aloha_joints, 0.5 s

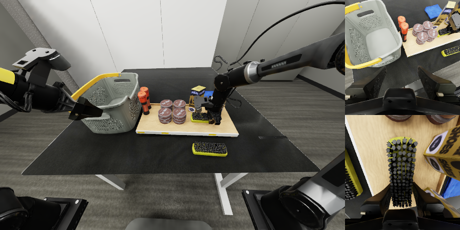R joints 22 102 -64 -11 46 -59, 348 -233 62, 17 -4 -99, 98 -9 17, 49. L joints -24 51 -46 4 52 -6, 222 222 251, 55 -25 -80, -41 -91 0, 83. Camera -22 -24 439, 73 -2 -68, -4 -100 -1
[-0.424, 0.884, -0.801, 0.076, 0.903, -0.098, 0.78, 0.382, 1.777, -1.118, -0.184, 0.801, -1.033, 0.46]

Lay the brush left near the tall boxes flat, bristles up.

[-0.424, 0.884, -0.801, 0.076, 0.903, -0.098, 0.79, 0.390, 1.774, -1.117, -0.185, 0.787, -1.020, 0.09]
